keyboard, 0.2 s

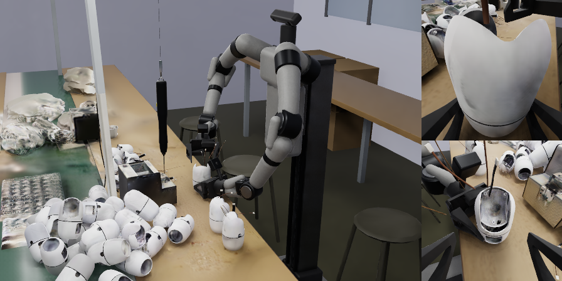R -31 755 1844, 2 34 -94, -100 0 -2, 87. L -32 829 1770, -69 23 68, 70 0 71, 68. Camera 857, 0 34 94, 100 0 0

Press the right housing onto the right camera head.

L> x8
